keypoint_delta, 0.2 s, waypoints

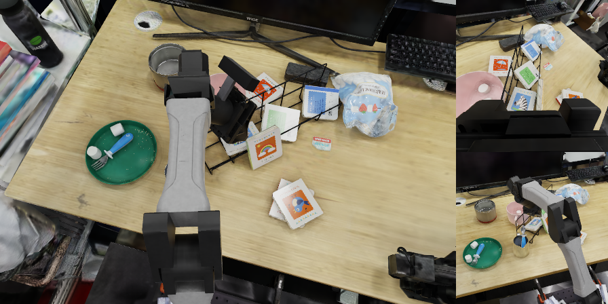R 25 638 338, 64 72 26, 57 -22 -79, 37. Camera 753, 0 91 41, 100 0 0

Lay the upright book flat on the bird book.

R508496500525492479509489481
